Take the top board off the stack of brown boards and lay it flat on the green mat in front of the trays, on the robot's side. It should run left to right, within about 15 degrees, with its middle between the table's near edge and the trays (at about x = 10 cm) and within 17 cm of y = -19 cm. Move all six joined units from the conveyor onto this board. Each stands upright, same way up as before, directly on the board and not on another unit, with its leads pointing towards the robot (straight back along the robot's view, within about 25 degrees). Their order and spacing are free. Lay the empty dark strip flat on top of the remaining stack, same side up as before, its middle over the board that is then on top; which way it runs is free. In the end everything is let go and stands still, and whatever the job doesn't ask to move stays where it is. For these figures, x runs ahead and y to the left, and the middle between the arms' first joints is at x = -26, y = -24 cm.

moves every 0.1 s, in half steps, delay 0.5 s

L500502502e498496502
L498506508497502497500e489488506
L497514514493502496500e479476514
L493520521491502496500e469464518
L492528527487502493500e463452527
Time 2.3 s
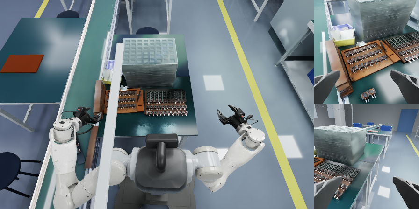C560 R607731381463527589592497539083e582757281 L407735375532558575592499462083e403726256

L486536534483500492500e459442538
L481542539479500491500e457434548
L476548542477496493500e458430558
L469554546477492495500e465428568
L466558550474488496500e472426580
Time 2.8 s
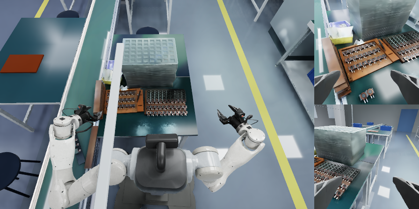C560 R607731381463527589592497539083e582757281 L407737379535561571592493460083e398720259

L461562555474484498500e480428590
L457562556477482503500e491432596
L452562559478480507500e502440601
L454558561479478510500e513446609
L451548565482478515500e523454608
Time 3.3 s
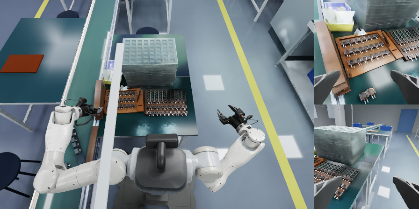C560 R607731381463527589592497539083e582757281 L402749390538571560592479466083e388703274

L454540568486478517500e532466605
L461536565490480518500e540476599
L467528564492482519500e544484590
L476520562496482518500e545492582
L485514560499486516500e544498569
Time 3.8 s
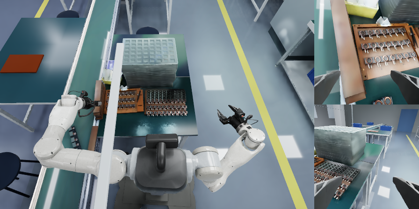C560 R607731381463527589592497539083e582757281 L393764407526583550597478487083e388686300

L491510551499490514500e542502559
L497506542502490511500e535502545
L497502530502494509500e526502530
L498502518501498506500e517502518
L498500508e507502508
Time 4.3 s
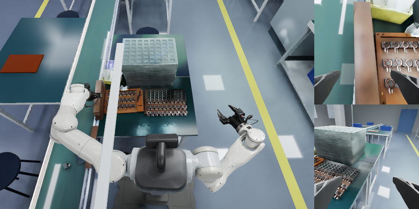C560 R607731381463527589592497539083e582757281 L386771424504589546600492505083e398681324

hold
hold
hold
hold
L500512502500500500480
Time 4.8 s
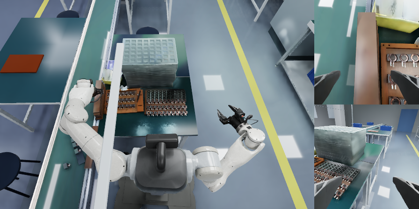C560 R607731381463527589592497539083e582757281 L386772433495588546599500511083e406681334

L501524504500500500480
L503528507500500500489
L502528509
L501516506
L500514502e513500513
L501518504e515502516
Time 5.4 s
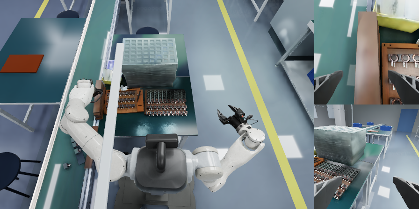C560 R607731381463527589592497539083e582757281 L386774433495588546599500511069e406682335

L498514502
L498510500
L500504502500500498460
L502502502500500498460
L500500500500500500460
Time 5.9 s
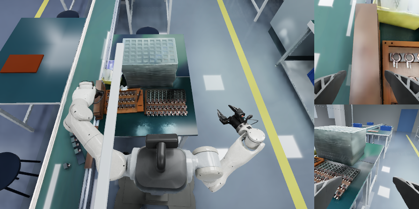C560 R607731381463527589592497539083e582757281 L386780434495588546599500511063e409685338

L502500500500500500460
L502500500500500500460
L500500500500500500460
L500492500
L502484500
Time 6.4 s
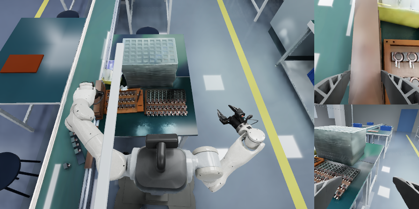C560 R607731381463527589592497539083e582757281 L386781434495588546599500511047e410686339

L499476494
L499474487e494464490
L500476484e494462489
L503474486
L501474484
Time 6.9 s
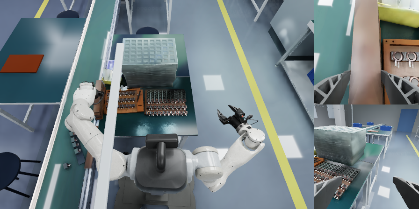C560 R607731381463527589592497539083e582757281 L386781434495589546599500511047e409685338

L500482490
L502482490
L499478485
L499474485
L501476484
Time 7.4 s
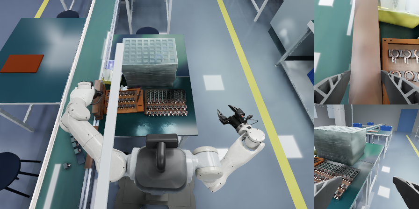C560 R607731381463527589592497539083e582757281 L386775430495589546599500511047e407678335

L501474484
L501474484
L501474484
L501476484
L500484490
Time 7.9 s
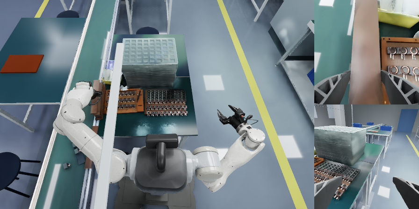C560 R607731381463527589592497539083e582757281 L386770426495589546599500511047e404674330

L500492498
hold
hold
hold
L505500503502504502490e502498500
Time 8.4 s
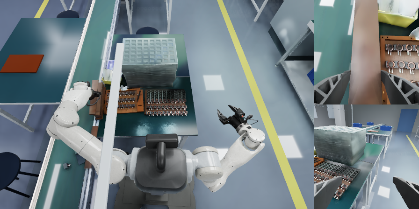C560 R607731381463527589592497539083e582757281 L386765422495589546599500511047e401670325

L525506510503514507490e507496508
L554514516504530511490e513494515
L584524517505546515490e518492520
L613536507505560515490e523490524
L641544492503572513490e528488529
L661552468500580510490e532488530
L673560438496586507490e534488530
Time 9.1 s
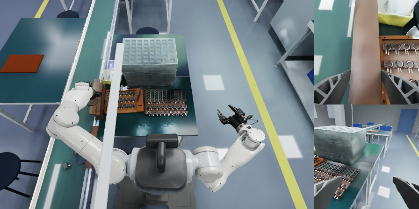C560 R607731381463527589592497539083e582757281 L390765423495588548600503503047e402669325

L675564403491588502490e536490531
L665562375486586497490e535490528
L642554357482582496490e534492524
L613544349481574494490e530494521
L584530361481562492490e525496518
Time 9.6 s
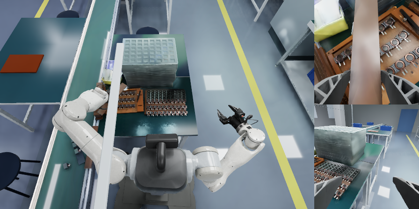C560 R607731381463527589592497539083e582757281 L424775421516586549581517444047e409666332

L556520387485546495490e520496513
L531510433490526498490e513498507
L510504472496510499490e505500503
L503502495
hold
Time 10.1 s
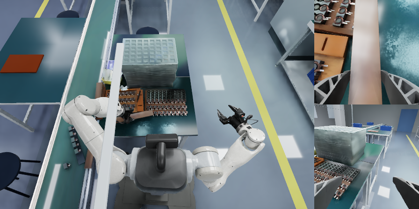C560 R607731381463527589592497539083e582757281 L461788388544589514520506402047e418664338

hold
hold
L502512498
L500524500
L500528500
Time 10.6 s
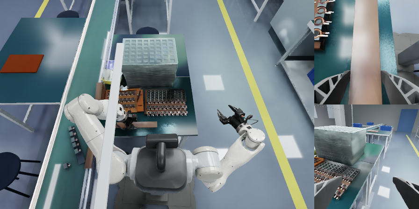C560 R607731381463527589592497539083e582757281 L466790376546589501503500400047e420663340

L502528502
L502528500
L500528500
L500520500
L500512500
L502506502500500500514
L502502500500500500510
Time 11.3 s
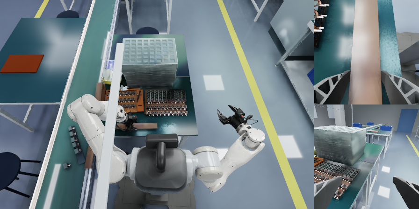C560 R607731381463527589592497539083e582757281 L466796376546589501503500400047e421668342

L500500500500500500508
hold
hold
hold
L500488500
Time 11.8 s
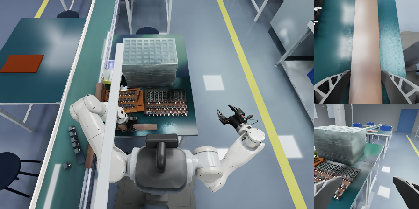C560 R607731381463527589592497539083e582757281 L466800376546589501503500400052e421671344

L500478500
L500472500500500500481
L498472498498500500481
L498472498498500500490
L498472500
L498472500
L500472500
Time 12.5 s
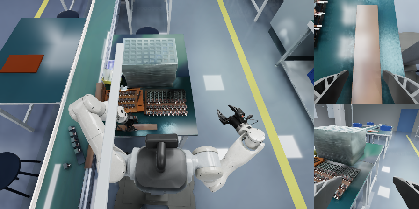C560 R607731381463527589592497539083e582757281 L466797376547588501502500400052e421668343

L500472498
L498472498
L498482498
L500494500
hold
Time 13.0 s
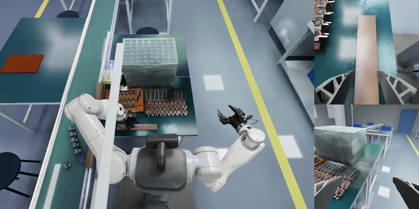C560 R607731381463527589592497539083e582757281 L466789376547588501502500400038e420663340

hold
hold
L488500510502492500500e495500495
L458494542505476503500e485498486
L413488579510456508500e473498476
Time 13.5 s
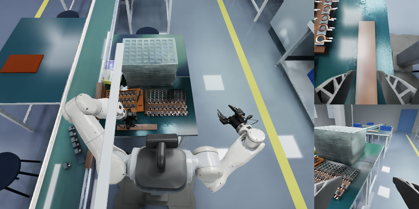C560 R607731381463527589592497539083e582757281 L466785376547588501502500400038e419660337

L364480607514436511500e461498465
L318472609516418510500e453500455
L278466596516406510500e447502445
L251466562510400508500e445510441
L238470520507396506500e444516437
L241480476502396500500e447522433
L264496436497402493500e453528436
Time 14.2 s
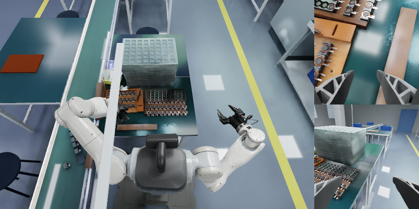C560 R607731381463527589592497539083e582757281 L444782393537590524541508409038e413660331

L299508411496408491500e458532440
L339520395492418488500e465534443
L382528394493432484500e472534451
L416528408493446484500e478530460
L446524429495460487500e486524472
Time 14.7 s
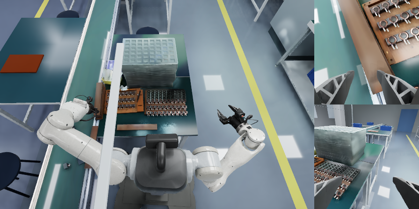C560 R607731381463527589592497539083e582757281 L379776398497589545597513481038e399663316

L470512461497476493500e493512484
L489504485498492498500e497504493
hold
hold
hold
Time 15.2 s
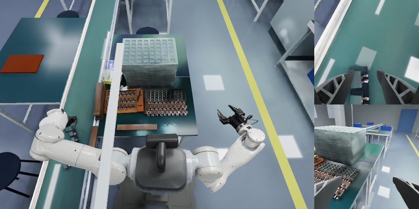C560 R607731381463527589592497539083e582757281 L346783373484594531590501544038e391671303

hold
L500512498
L501524496
L499530494
L499528496
L499520496
L499516496
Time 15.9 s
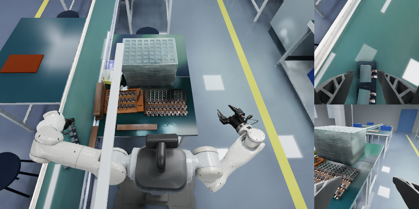C560 R607731381463527589592497539083e582757281 L344784369484594530587499550038e390673301

L498514500
L497514497
L496510499
L498506500500502502463
L500502500500502502463
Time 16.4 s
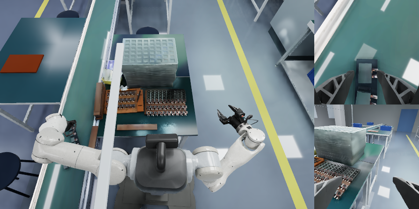C560 R607731381463527589592497539083e582757281 L344790368484594530587499550038e389677302

L500502500500500500478
L500502498500500500480
L500502498500500500480
L502502498500500500480
L502490498
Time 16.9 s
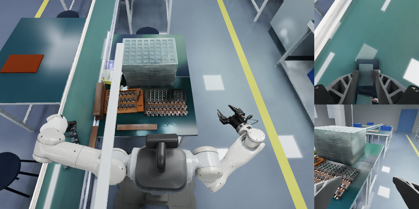C560 R607731381463527589592497539083e582757281 L344792368483594530587500549022e389679302

L502478498
L499468504
L499474504
L500476502
L500472500
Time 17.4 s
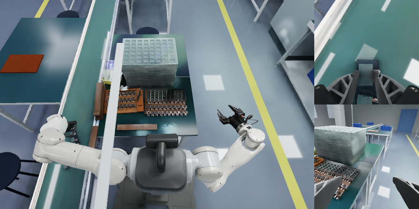C560 R607731381463527589592497539083e582757281 L344792368483594530587500549021e389678302

L499468504
L499468504
L500470502
L500470502
L502470502
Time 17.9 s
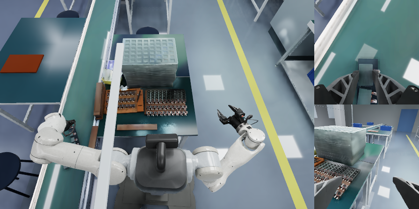C560 R607731381463527589592497539083e582757281 L344786368483594529587500549021e389674301

L502468502
L500478502
L500492502
hold
hold
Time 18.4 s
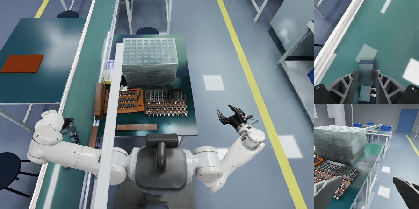C560 R607731381463527589592497539083e582757281 L344779368483594529587500549021e391669300

hold
L506494510500504500490e502496502
L525482536501516504490e508486512
L554468571502534511490e516476528
L595460601501550513490e525468542
L638462618501566515490e535464555
L684474622499580514490e545466567
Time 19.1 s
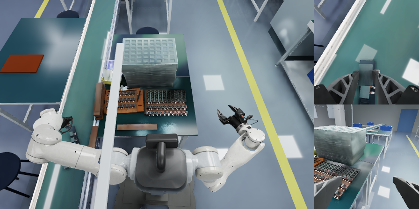C560 R607731381463527589592497539083e582757281 L344775369484594530587500549021e392666300

L732492609495590511490e555472578
L773512583492596507490e562480583
L802532542489602504490e569492587
L813546493488604499490e572502583
L809552443487602495490e573510578
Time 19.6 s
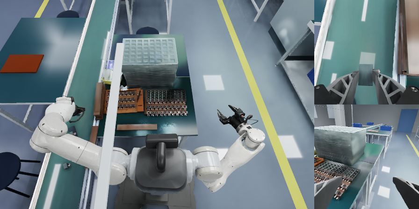C560 R607731381463527589592497539083e582757281 L368766392488592537599511507021e399659310

L783552405485596493490e571518569
L746544380484586490490e565524559
L693530379486570489490e554522545
L637518399490552490490e540518531
L578510435495530495490e525512518
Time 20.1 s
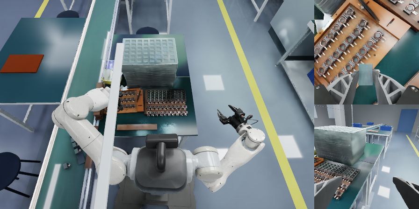C560 R607731381463527589592497539083e582757281 L442771405515594529564513424021e415656331

L530504474498512498490e509506506
L505502495
L500500500
hold
hold
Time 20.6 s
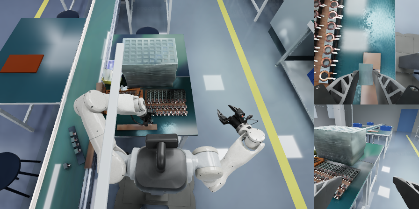C560 R607731381463527589592497539083e582757281 L494780378533594502506500400021e430660344

L500512502
L500524502
L500530502
L500528502
L500528502
L500526502
L500524500
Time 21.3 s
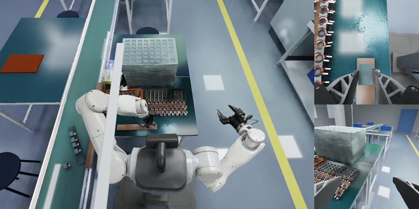C560 R607731381463527589592497539083e582757281 L496782376534594501502500400021e431662345

L500518502
L500512502
L502510502
L500506502500500500517
L500502502500500500517
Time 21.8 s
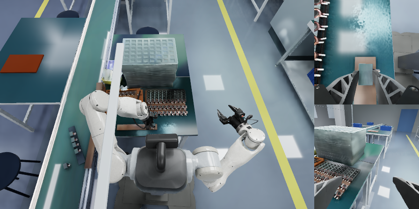C560 R607731381463527589592497539083e582757281 L496789376534594500502500400021e432666348

L500500502500500500513
hold
hold
hold
hold
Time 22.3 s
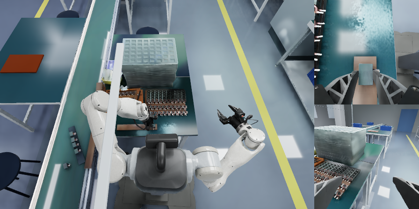C560 R607731381463527589592497539083e582757281 L496791376534594500502500400029e433668349

L500488500
L500476500
L500470500
L500470498
L500470498
L500472500
L502484500
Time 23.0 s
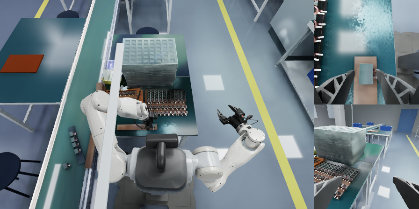C560 R607731381463527589592497539083e582757281 L496790376534594500502500400036e433667348

L502494500
L500498498
hold
L489500506502496502500e497498497
L459498528503484505500e488492491
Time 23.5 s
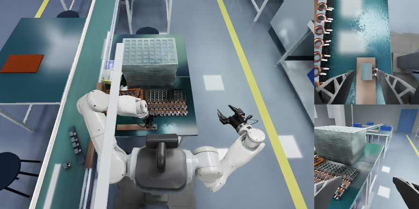C560 R607731381463527589592497539083e582757281 L496783377534594500502500400036e431663346

L415496553503470507500e474486480
L369490575507456508500e462480469
L330484583508444510500e452476459
L298476578508434508500e445476451
L272470567509426506500e441478442
L253470544509420506500e437484435
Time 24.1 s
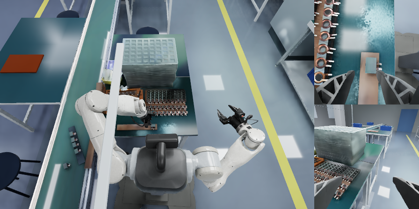C560 R607731381463527589592497539083e582757281 L490782380532595504510500401036e429661344

L245472513509418504500e438490429
L247478479510418500500e439496425
L259488449509418498500e442506422
L281500423505422495500e447514425
L310514405504426493500e454520430
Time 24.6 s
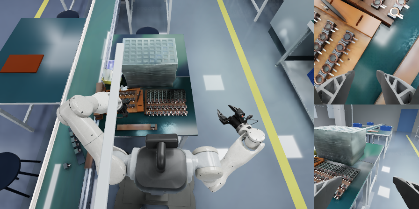C560 R607731381463527589592497539083e582757281 L440777398517595524564508423036e415656332

L339526395504432493500e459524436
L372534392502442492500e465528443
L403538401500452492500e472528453
L430536417499460494500e480526463
L455528437499472496500e485518474
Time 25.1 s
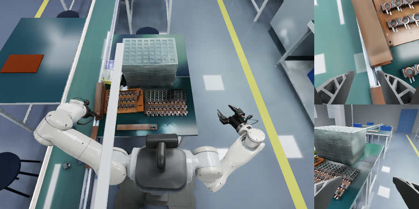C560 R607731381463527589592497539083e582757281 L378775386497594535599508488036e400658313

L475516464501484496500e493510484
L488504487500494498500e497504493
hold
hold
hold
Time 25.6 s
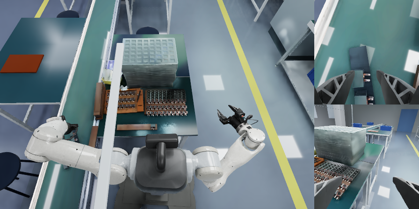C560 R607731381463527589592497539083e582757281 L351784361488594532594501534036e393664300

hold
L500512500
L500524500
L498530498
L498528500
L498520498
L498512498
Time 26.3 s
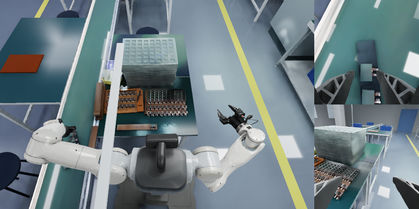C560 R607731381463527589592497539083e582757281 L349786358487594531592499539036e392666298

L496504501500500502464
L498502500500500502464
L498502498500500500479
L500502498500500500480
L498500498500500500480
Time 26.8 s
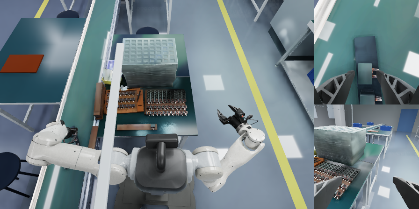C560 R607731381463527589592497539083e582757281 L350792358488594531592499539036e390671298

L498500498
L500490498
L500478500
L501470504
L502470502
